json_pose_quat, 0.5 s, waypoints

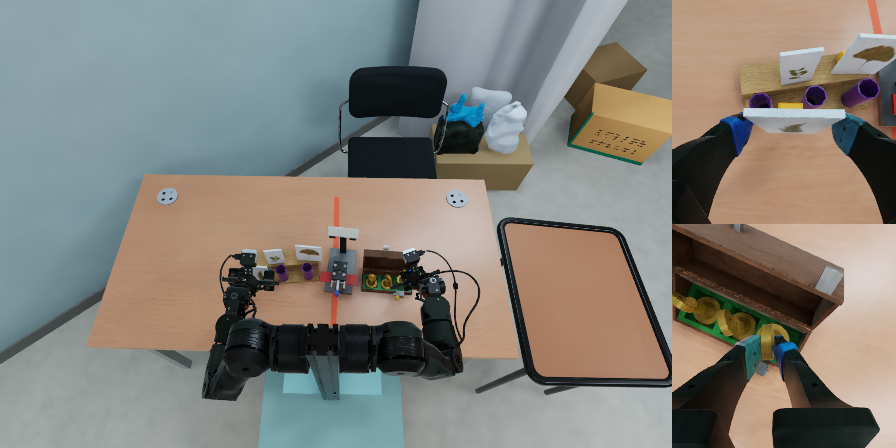R 320 -246 112, 54 22 -81, 35 -94 -1, 8. L 293 226 194, 70 -5 -71, -7 -100 1, 64. Camera -179 -37 1311, 50 2 -87, 1 -100 -1
{"right": {"position": [0.320, -0.246, 0.112], "rotation": [0.061, -0.938, -0.168, -0.298], "gripper": 0.008}, "left": {"position": [0.293, 0.226, 0.194], "rotation": [0.017, 0.924, -0.031, 0.380], "gripper": 0.064}}

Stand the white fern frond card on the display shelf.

{"right": {"gripper": 0.000}, "left": {"position": [0.343, 0.261, 0.196], "rotation": [-0.001, 0.924, 0.004, 0.383], "gripper": 0.023}}
